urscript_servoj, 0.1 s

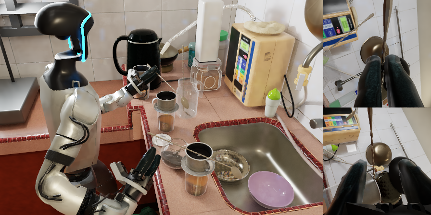R joints 37 -29 -20 2 -80 -52 -73, 150 -230 230, 79 37 49, -43 -25 87, 35. L joints -8 5 -5 -10 -89 1 -23, 346 117 301, 83 -16 54, -55 -4 83, 3. Camera -119 -733 738, 42 74 -53, 87 -50 0
servoj([0.6403, -0.5097, -0.3557, 0.0416, -1.3912, -0.9012, -1.2766]) # right
rq_move(131) # right
servoj([-0.1351, 0.0880, -0.0872, -0.1721, -1.5581, 0.0191, -0.3939]) # left
rq_move(244) # left

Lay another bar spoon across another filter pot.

rq_move(128) # right
servoj([-0.1048, 0.0675, -0.1108, -0.0980, -1.5734, 0.0348, -0.4761]) # left
rq_move(255) # left
